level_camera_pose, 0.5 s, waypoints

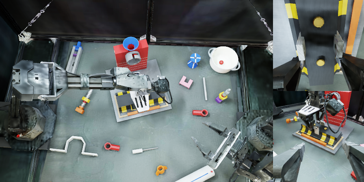R 216 781 149, -77 6 64, 64 -3 77, 60. L -13 894 309, -9 99 11, 24 13 -96, 48. Camera 943, 0 93 36, 100 0 0
R554695287423506564564497577060 L497723327491599511524513404048

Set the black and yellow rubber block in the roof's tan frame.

R554695287423506563563497577060 L496724326494599511524512404005
